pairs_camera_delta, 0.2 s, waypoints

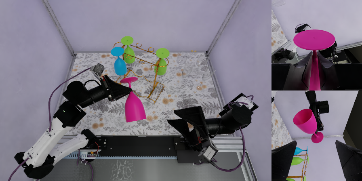R 138 103 525, -100 5 -7, 4 -52 -85, 90. L -30 -4 596, 90 -42 16, 6 -23 -97, 11. Camera 940, -1 -50 -86

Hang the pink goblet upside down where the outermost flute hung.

R: position x=-2 y=+20 z=+14 rotation rx=+2.2 ry=+1.3 rz=-4.1 grip=+1 | L: position x=-8 y=+12 z=+34 rotation rx=+9.6 ry=-8.7 rz=+3.2 grip=-11
